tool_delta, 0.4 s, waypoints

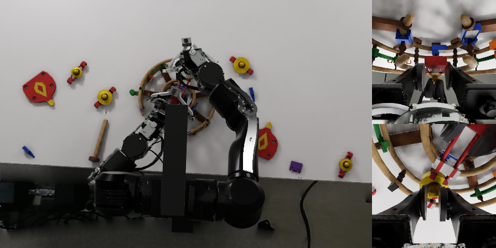R 12 1471 395, 1 99 17, -100 2 -6, 16. L -19 1492 328, 36 61 70, -90 2 44, 34. Camera 1560, 0 99 15, 100 0 0

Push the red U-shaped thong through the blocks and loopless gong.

R500500500500500500497 L504502495499500500499
